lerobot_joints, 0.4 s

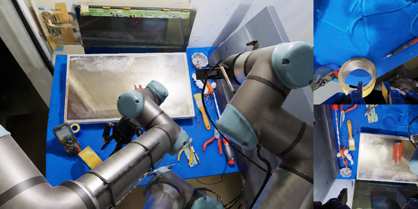R joints 44 -126 111 -96 -69 -42, 382 -284 412, 49 2 -87, -1 100 1, 87. L joints 34 -77 112 -77 -89 -179, 275 59 101, -40 62 -67, -84 -54 1, 38. Camera 77 6 975, 37 -17 -91, -19 -98 10
{"right_j1.pos": 44.5, "right_j2.pos": -125.7, "right_j3.pos": 110.6, "right_j4.pos": -95.9, "right_j5.pos": -69.1, "right_j6.pos": -41.9, "right_grip.pos": 100, "left_j1.pos": 34.1, "left_j2.pos": -77.1, "left_j3.pos": 111.6, "left_j4.pos": -77.0, "left_j5.pos": -89.2, "left_j6.pos": -178.5, "left_grip.pos": 43}

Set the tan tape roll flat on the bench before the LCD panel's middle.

{"right_j1.pos": 44.5, "right_j2.pos": -125.7, "right_j3.pos": 110.6, "right_j4.pos": -95.9, "right_j5.pos": -69.1, "right_j6.pos": -41.9, "right_grip.pos": 100, "left_j1.pos": 34.5, "left_j2.pos": -75.8, "left_j3.pos": 114.4, "left_j4.pos": -80.7, "left_j5.pos": -90.5, "left_j6.pos": -180.2, "left_grip.pos": 44}
